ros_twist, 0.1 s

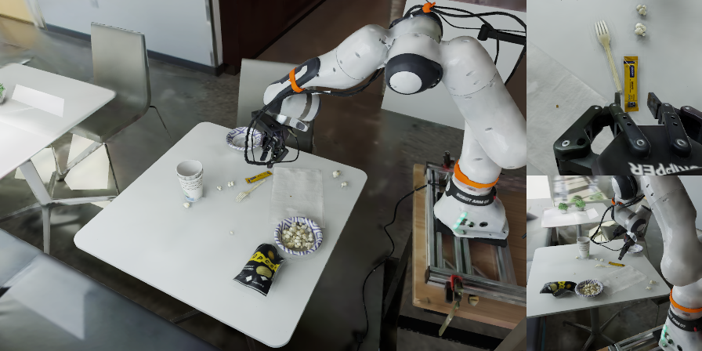R 651 -46 69, 28 32 -90, 76 -65 0, 45. Camera 315 995 997, 24 -70 -67, -95 -31 0

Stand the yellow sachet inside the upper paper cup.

twist: {linear: {x: -0.005, y: -0.001, z: -0.004}, angular: {x: 0.00, y: 0.00, z: 0.00}}
gripper: {position: 0.045}
